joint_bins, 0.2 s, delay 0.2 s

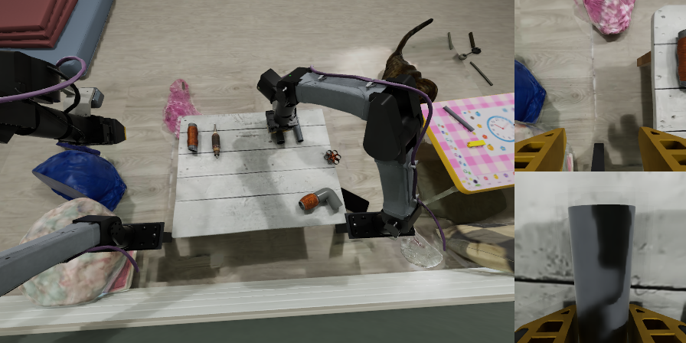R joints 41 134 107 -58 3 35, 362 -98 16, 11 2 -99, 11 -99 0, 30. L joints -5 66 61 -62 -3 -5, 255 385 182, 40 1 -92, 1 -100 -1, 50. Camera -24 14 615, 34 -4 -94, -5 -100 2

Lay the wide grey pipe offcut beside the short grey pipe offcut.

128 127 127 129 128 128 0 128 128 128 128 128 128 139
